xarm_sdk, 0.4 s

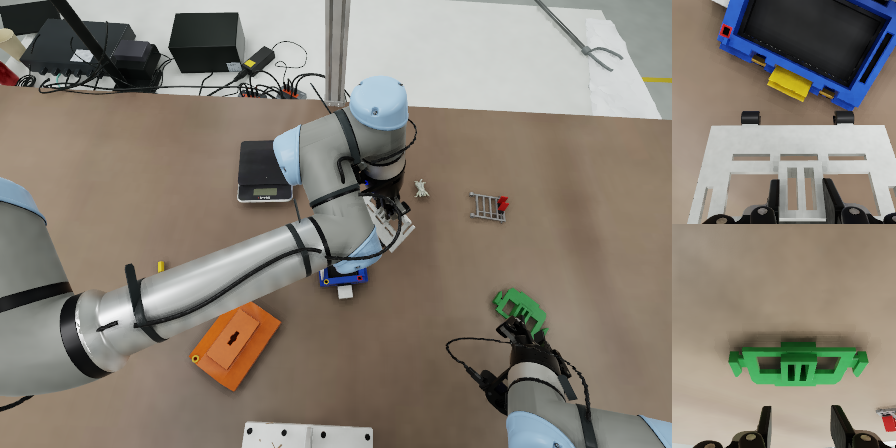R 314 -463 76, 57 -49 -66, 66 76 0, 44. L 551 -147 138, -4 -20 -98, 83 54 -14, 32. Camera 255 -28 725, 40 -1 -92, 4 -100 3
right.set_servo_cartesian([313.6, -462.8, 76.1, 179.8, 48.7, 138.9])
right.set_gripper_position(426)
left.set_servo_cartesian([551.3, -147.2, 138.1, -171.7, 8.3, 124.3])
left.set_gripper_position(315)

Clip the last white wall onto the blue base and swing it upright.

right.set_servo_cartesian([313.5, -462.8, 76.1, 179.9, 48.7, 139.0])
right.set_gripper_position(424)
left.set_servo_cartesian([522.5, -155.7, 103.2, -172.1, 3.9, 106.8])
left.set_gripper_position(0)
